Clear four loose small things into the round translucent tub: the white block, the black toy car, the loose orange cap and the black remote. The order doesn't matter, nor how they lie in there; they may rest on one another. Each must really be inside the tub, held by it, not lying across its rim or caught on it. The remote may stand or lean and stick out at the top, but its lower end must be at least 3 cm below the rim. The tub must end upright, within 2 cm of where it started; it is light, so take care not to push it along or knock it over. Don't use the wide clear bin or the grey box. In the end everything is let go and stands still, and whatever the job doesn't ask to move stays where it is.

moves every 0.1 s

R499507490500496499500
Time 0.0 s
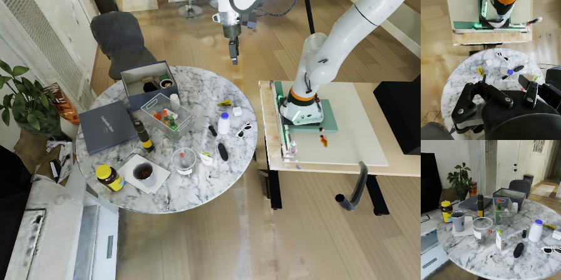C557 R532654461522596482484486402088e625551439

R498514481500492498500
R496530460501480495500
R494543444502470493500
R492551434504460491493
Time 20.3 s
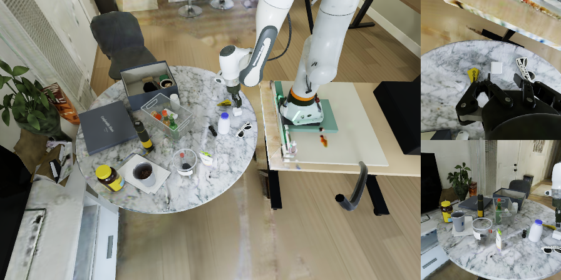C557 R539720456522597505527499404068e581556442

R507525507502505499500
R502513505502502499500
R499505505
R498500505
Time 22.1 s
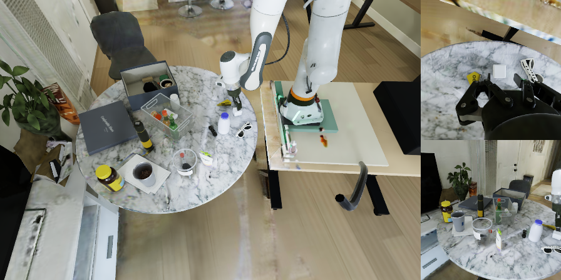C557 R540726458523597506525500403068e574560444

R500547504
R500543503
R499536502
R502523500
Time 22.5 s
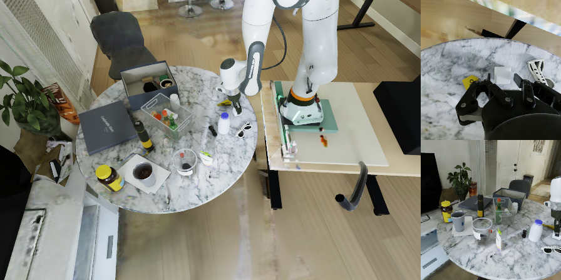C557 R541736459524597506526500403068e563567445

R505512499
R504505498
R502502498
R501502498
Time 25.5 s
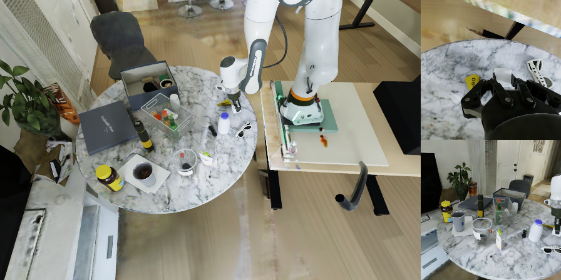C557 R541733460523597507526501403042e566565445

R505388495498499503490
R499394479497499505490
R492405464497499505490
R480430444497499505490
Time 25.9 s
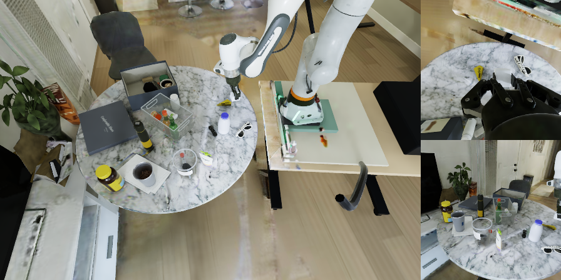C557 R535703455518598507525502403042e598551440

R470451430496498504490
R461472422497499503490
R454485420497500502490
R450493421497500502490
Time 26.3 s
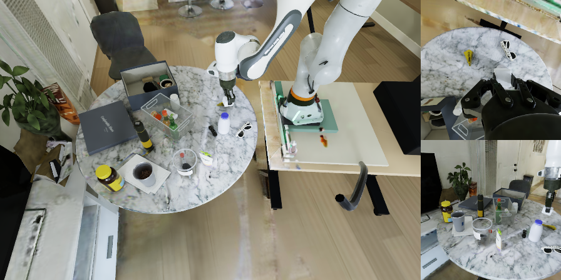C557 R522693434510599506527503404042e604551436

R447499421497501501490
R445502422497501501490
R442504421497501501490
R441504420497501502490
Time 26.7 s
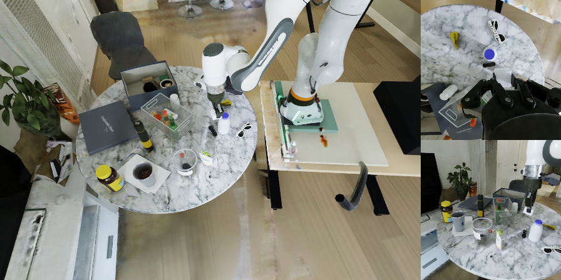C557 R507692411506600504527502404042e592553432

R439504420497501502490
R439504420497501502490
R438504421498500502490
R439505422498500502490
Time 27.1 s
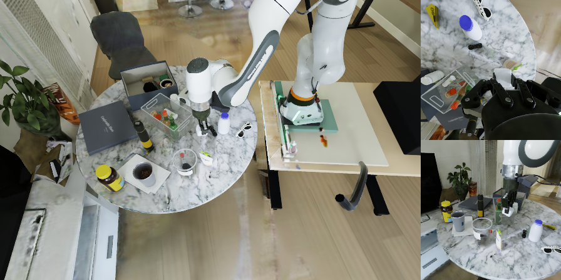C557 R490693388501600501526501403042e578559426

R439505423
R446510432500500499490
R452514440500500499490
R466519459
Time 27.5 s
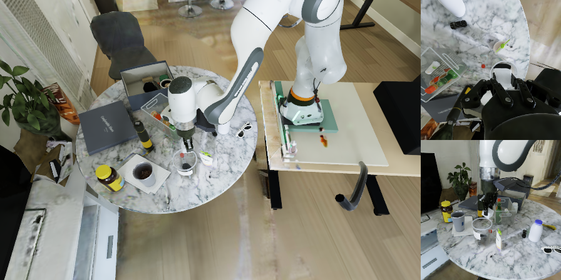C557 R476695369498600500526500403042e565567420

R477522474
R487515489501500497490
R493506497502500497490
R496498500
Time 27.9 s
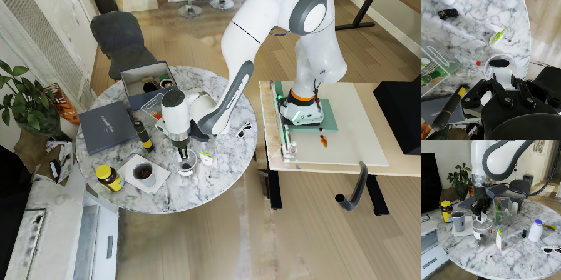C557 R471702363498600499526500403042e558574416

R498493501
R500492501
R501492502
R501494501
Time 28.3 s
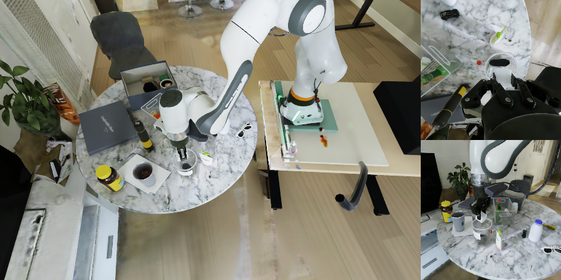C557 R470701363499600500526500403042e558574416

R502496501
R502498500
R502499500
hold
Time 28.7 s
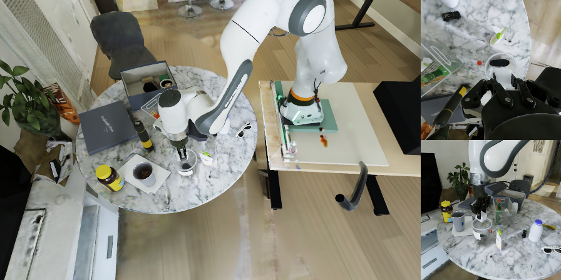C557 R470701363500600501526501403042e558574416

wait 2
R498508499
R495516498
R494531497
R493545496
R492548496
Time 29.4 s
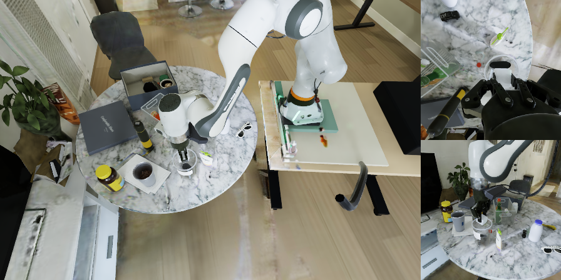C557 R471707363502600502527501404042e555577415

R491546495
R490535495498501502490
R490525495498501503490
R490514496498501503490
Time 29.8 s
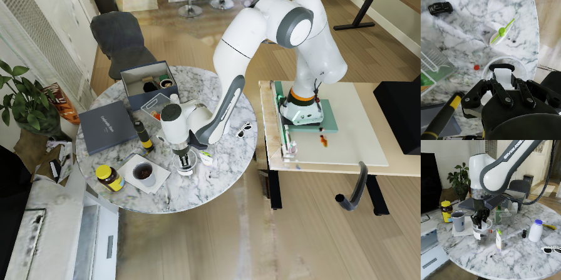C557 R471716363503600501527501404042e551582414

R492507497499501503490
R493504498499500503514
R493504498499500503512
R494504498499501503512
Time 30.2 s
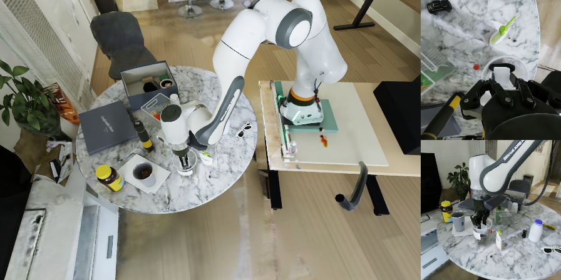C557 R471717363502600501527501404051e551583414

R494504498499501503506
R494504498
R496504499
R498504499
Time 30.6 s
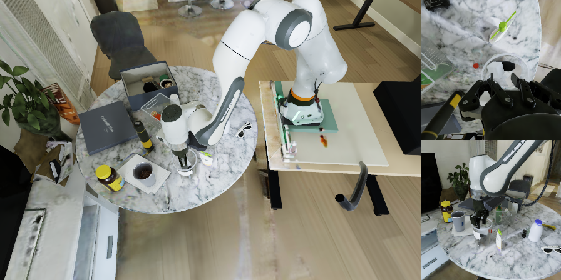C557 R469717362500600501526501404054e551583413

R499503500
hold
hold
hold
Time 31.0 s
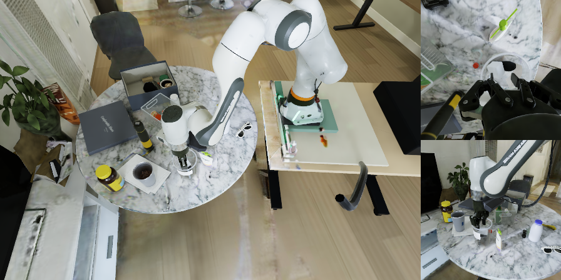C557 R469718362500600500526500403054e551584413

R504498502
R507497504
R507497504
R507497504
R506496504
R505495503
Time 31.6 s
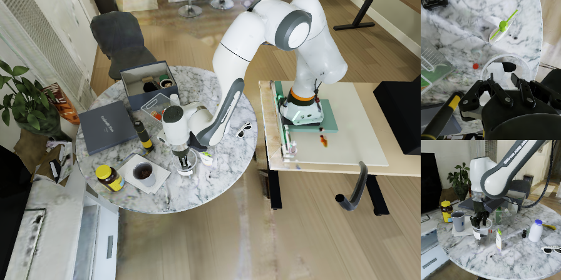C557 R470719362500600500526500403054e551583413

R505495503
R504495503
R503496502
R501497502
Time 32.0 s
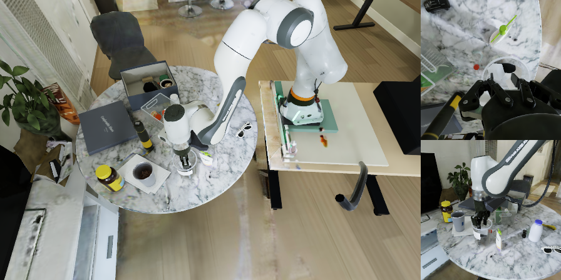C557 R471718363500600501526501403054e552582413

R500499501
hold
R499502500
R499502499
R499502499
R499502499
R499502499
R499502499
R499502499
R499502499
R499502499
R499502498
R499502498
R499501498
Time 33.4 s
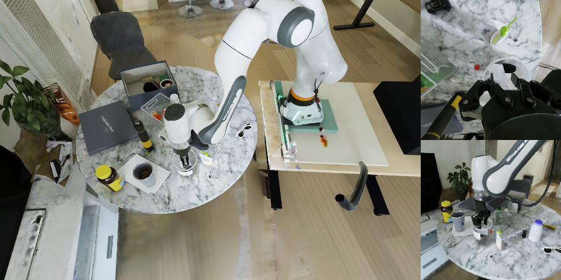C557 R471717363500600501526501403054e552582414

R499501498
R499500498
R499500498
R499500498
R500487499
R502474499
R502450502500501499500
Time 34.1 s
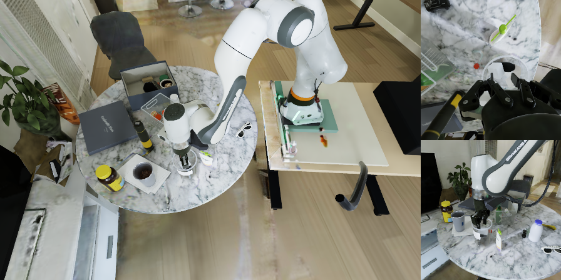C557 R470717363499600500526500403054e552582414

R504428506
R497427523501514494500
R489435538502525490500
R482459552501537486495
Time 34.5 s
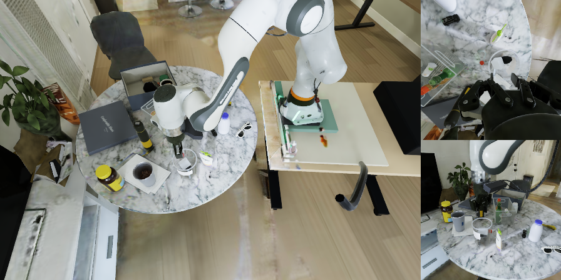C557 R466697368502600500511500401053e557575418

R476481560500544484495
R477507556498546484495
R478525549497546484500
R489552527496539486500
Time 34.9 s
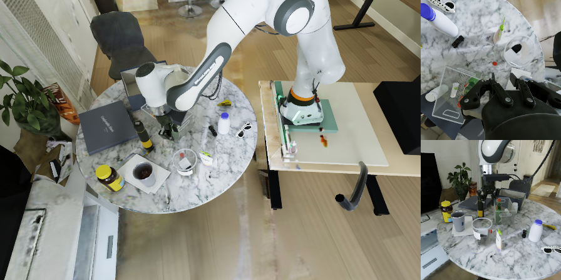C557 R460695385513599495471499404048e553577423

R499571509496531488500
R508577494498519492500
R509574487499511496500
R506556487500506498500
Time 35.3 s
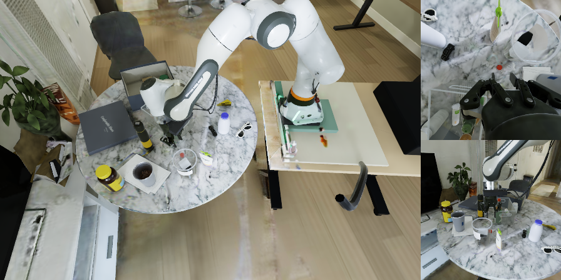C557 R461720388521597488448500414048e544588423

R504538489500503499500
R500518492
R498504494
R497497495
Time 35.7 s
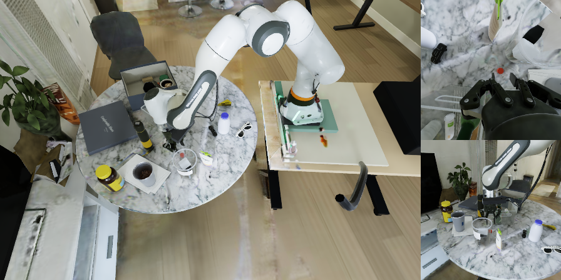C557 R462728386521597488448501415048e541593422

R498495496
R500496496
R501497497
R501498498
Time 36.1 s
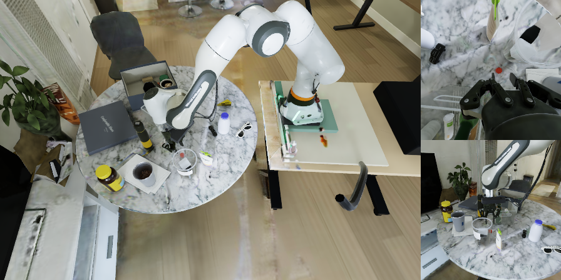C557 R461727385520597487447500415048e541593422

R501498499
R501498501
R502498502
R502499502
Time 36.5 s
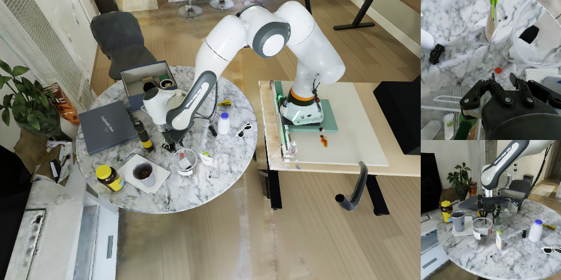C557 R461727385520597487446500416048e542593421

R502498502
R502498501
R502498500
R502498500
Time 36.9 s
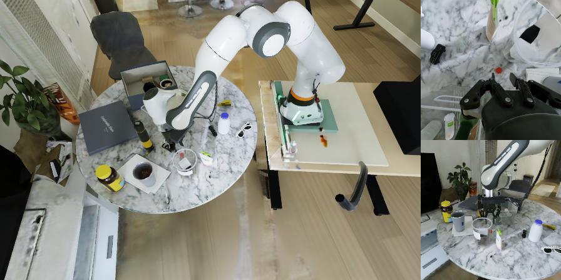C557 R462727385521597488446501416048e542593421

R501498500
hold
hold
hold
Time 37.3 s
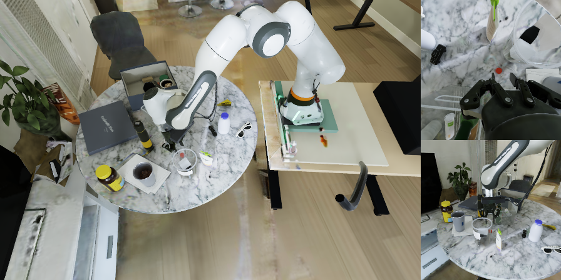C557 R462727385521597488446501416048e542593421

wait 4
R501515498
R500529496
R501540494
R499549492
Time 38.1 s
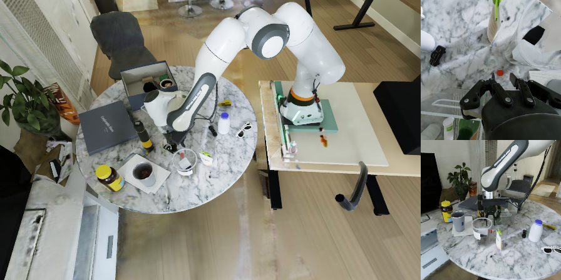C557 R464731385523597488447502415048e541595420

R495544492
R492537493
R494523496499501503500
R497513498499501503500
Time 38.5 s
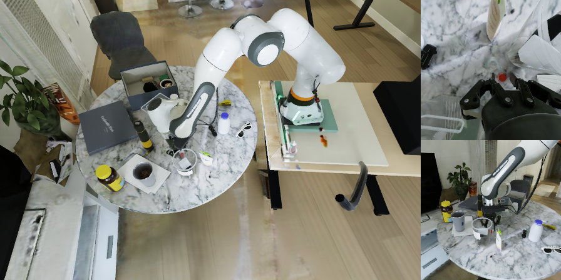C557 R465739384524596488447503415048e539600419

R497507499499501503500
R497506499499500503500
R497506499499500503500
R497506499499500503500
R497506499
R498506499
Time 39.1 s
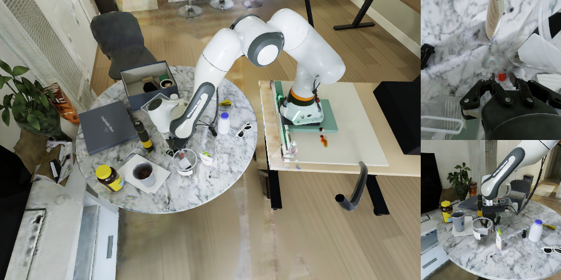C557 R465739384523597488446502416048e539600419

R499505499
R500504499
R500503499
R500501499
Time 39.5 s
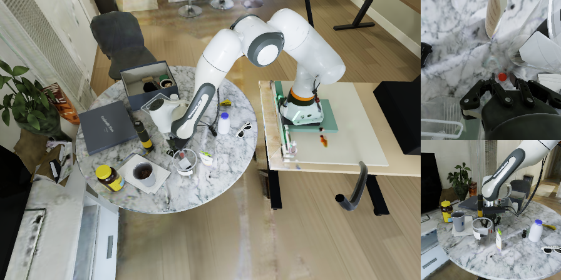C557 R464741384521597488446501416048e539600419

R500501498
hold
hold
hold
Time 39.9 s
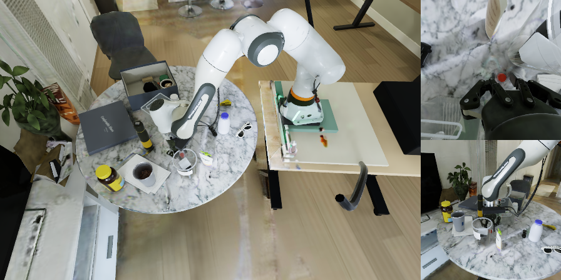C557 R465741384521597487446500416048e539600419

hold
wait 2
R499500500500500500460
R499500500500500500460
R499500500500500500460
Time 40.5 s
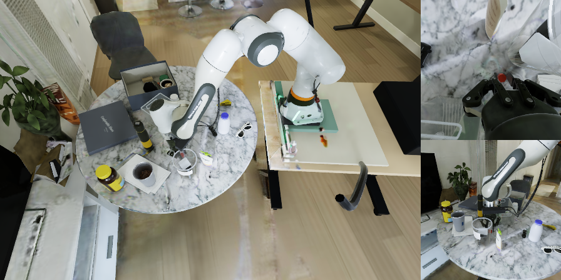C557 R465741384521597487446500416031e539601419

R499500500500500500465
R499500500500500500474
R499500500500500500477
R499500500500500500477
R499500500500500500477
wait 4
R497487502
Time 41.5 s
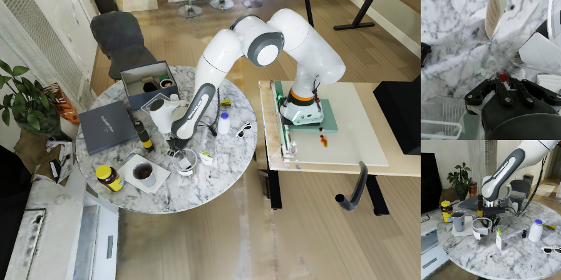C557 R465741384521597487446500416023e539601419

R495475503
R492449506
R492424509
R494404510502500499490
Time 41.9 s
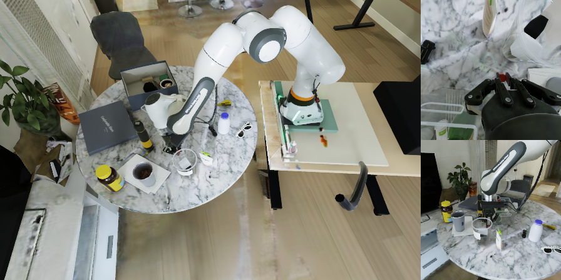C557 R459730384518597486446498416023e541596420

R496393512503500500490
R508402499506500503490
R519416487508500506490
R538446464511501509490
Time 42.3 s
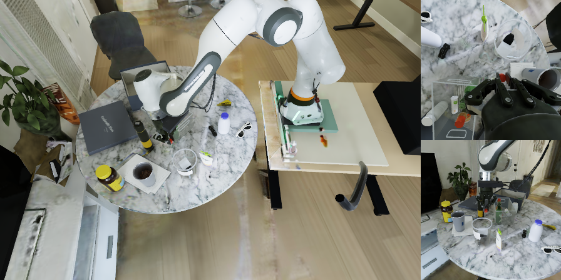C557 R455702381513598487447496415023e549583421

R554469446513501511490
R556491442513502511490
R554503447511502510490
R539511471508502507490
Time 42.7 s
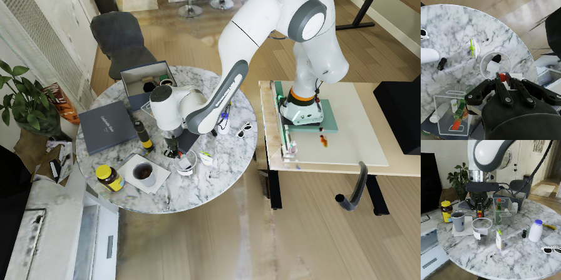C557 R469699359504600496448499415023e558576413

R523515492506502505490
R510509509504503503490
R503503516503503503490
R501499514503502502490
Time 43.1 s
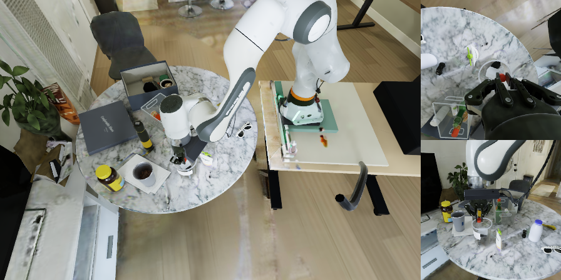C557 R473703357502600498447499415023e560575410

R502498511503502502490
R503497508503501502490
R504497508503501502490
R504497507
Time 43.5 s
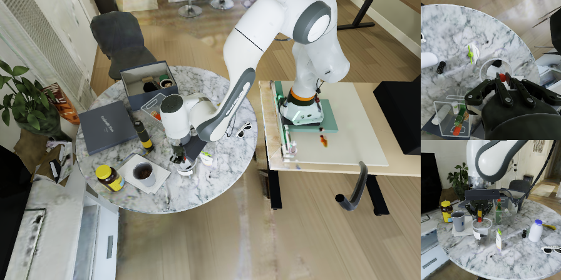C557 R472703358501600499447500415023e560575410

R505496505
R504496503
R503496501
R501498500
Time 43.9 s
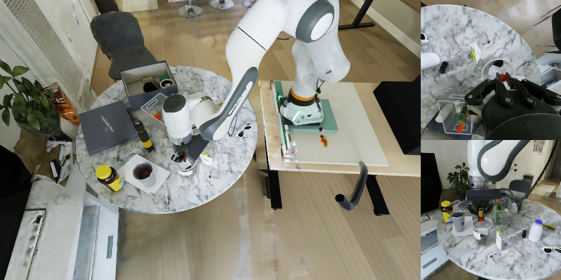C557 R473702359500600501446501416023e561574410

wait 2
R499502500
R499502500
R499501499
R499501499
R499501499
R499501499
R499501499
R499501499
R499501499
R499501499
R499501499
R499501499
R497512498
R495522497
R494536496
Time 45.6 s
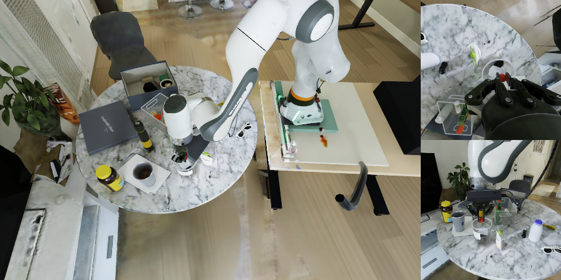C557 R474703359500600501446500416023e561574410

R494546496
R494541496
R493533496
R494518497
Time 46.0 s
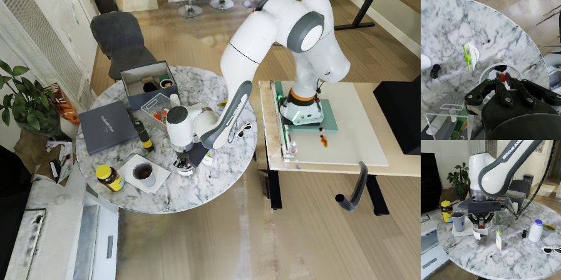C557 R474716359500600501447501415023e556580407

R494507497
R495500498500500500514
R496498498500500500512
R497498499500500500512
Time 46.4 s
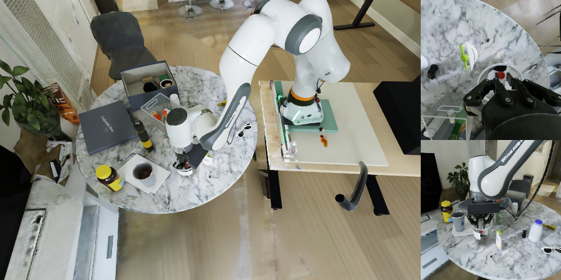C557 R473718359500600501447500415033e555582407

R497499499500500499505
R498499499
R498500500
hold
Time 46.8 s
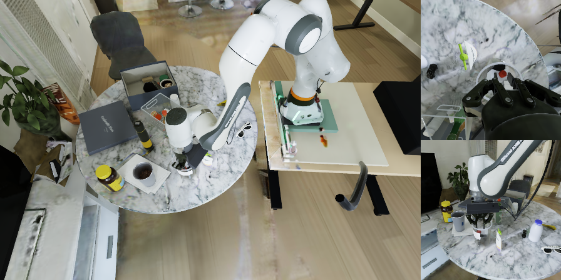C557 R472717358499600500447500415035e555582407

hold
hold
hold
hold
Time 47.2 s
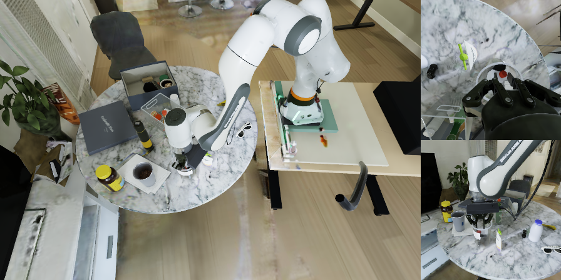C557 R472718359500600501446501416035e555582406

R503499502
R507499504
R507499503
R507499503
R507499503
R507499503
R507499503
R506498502
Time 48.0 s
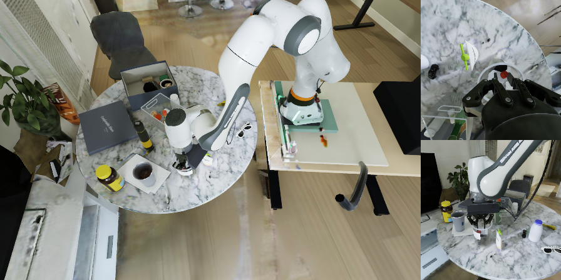C557 R473718359501600501446502416035e555582406

R504497501
R503495500
R502495500
R501496499
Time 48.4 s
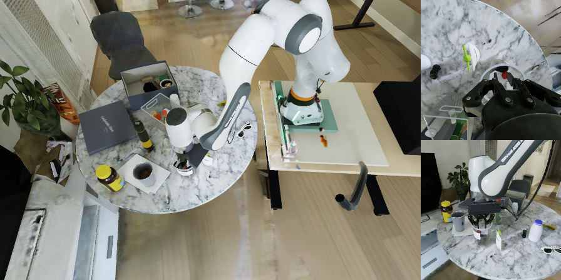C557 R474718360501600501447502415035e555581407

R500498499
hold
R499502499
R499502499
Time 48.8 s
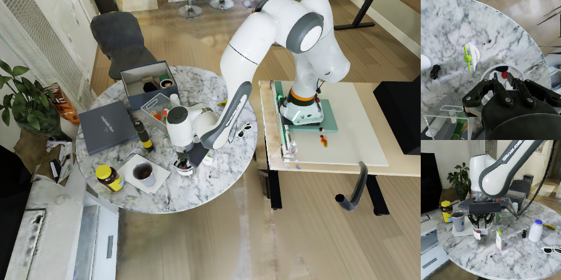C557 R474717360501600501447501415035e556580407

R499502499
R499501499
R499501499
R499501499
R499501499
R499501499
R499501499
R499501499
R499501499
R499501499
R499501499
R499487500
R500474502
R501450508
R503429514
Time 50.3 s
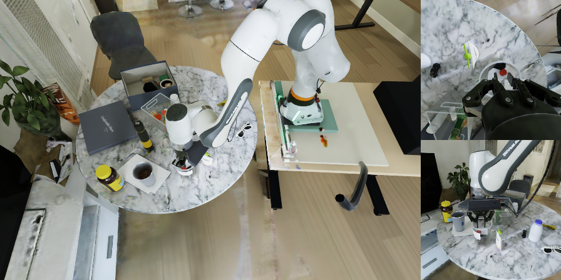C557 R473714359499600500447499415035e557579408

R513436537500504497500
R522450557499506496500
R533475581498510494500
R541494595497513492500
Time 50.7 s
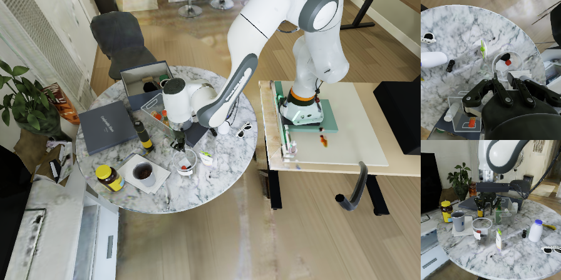C557 R474698374502600497441499419035e565569417

R545504601496515491507
R544507600495517492507
R542511596494517493507
R539514592494517494500
